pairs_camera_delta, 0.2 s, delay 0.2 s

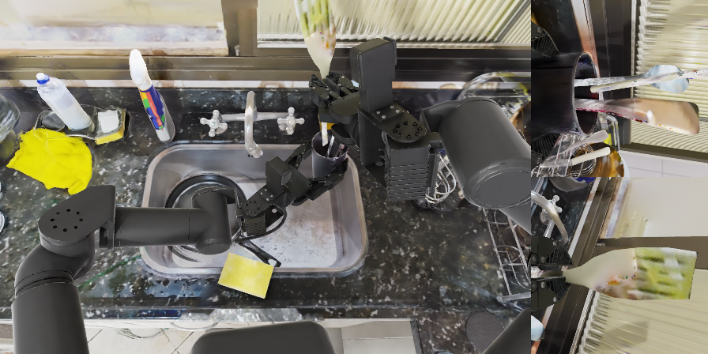R 101 -168 591, -30 -60 75, 93 -37 8, 13. L 158 -58 785, 75 -58 32, 66 63 -42, 73. Camera 1015, 1 -44 -90

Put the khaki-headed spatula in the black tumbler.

R: position x=+11 y=+40 z=+57 rotation rx=-0.3 ry=+0.0 rz=+0.1 grip=-13 | L: position x=+0 y=+0 z=+0 rotation rx=+0.1 ry=+0.0 rz=+0.0 grip=-23
